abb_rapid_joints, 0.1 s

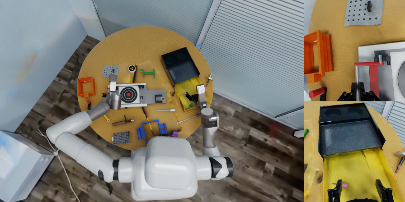R joints -9 14 1 -125 6 62 7, 461 -236 97, 79 11 -61, 15 -99 1, 70. L joints -85 58 107 -108 -122 29 70, 474 343 72, 48 34 -81, 3 -93 -37, 7. Camera 38 52 1227, 31 -1 -95, -2 -100 0
T_ROB_R: MoveAbsJ [-8.5,14.0,1.3,-125.1,6.3,61.7,6.9], vmax, fine, tool0;
T_ROB_R: g_MoveTo 70.2;
T_ROB_L: MoveAbsJ [-84.6,58.2,107.4,-108.2,-122.3,28.9,70.2], vmax, fine, tool0;
T_ROB_L: g_MoveTo 7.0;

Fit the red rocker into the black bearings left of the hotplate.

T_ROB_L: MoveAbsJ [-84.5,53.6,108.4,-107.2,-123.7,28.8,77.5], vmax, fine, tool0;
T_ROB_L: g_MoveTo 0.0;
